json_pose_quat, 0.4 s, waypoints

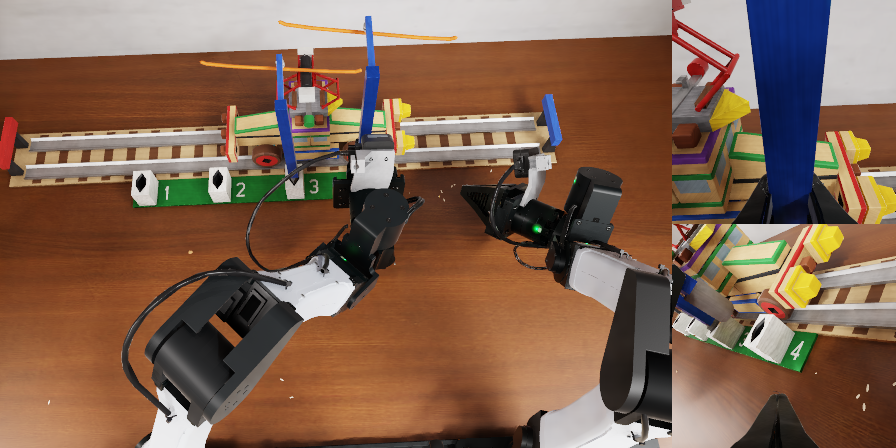R 394 -199 105, 60 73 -33, 44 -65 -62, 0. L 454 -36 153, 99 1 -15, 0 -100 -2, 16. Camera 29 22 899, 37 -1 -93, -4 -100 0
{"right": {"position": [0.394, -0.199, 0.105], "rotation": [0.416, -0.812, -0.066, -0.405], "gripper": 0.000}, "left": {"position": [0.454, -0.036, 0.153], "rotation": [0.007, -0.757, 0.004, -0.653], "gripper": 0.016}}

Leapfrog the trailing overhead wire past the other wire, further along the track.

{"right": {"position": [0.393, -0.199, 0.104]}, "left": {"position": [0.463, -0.054, 0.168], "rotation": [-0.012, -0.741, -0.021, -0.671], "gripper": 0.000}}
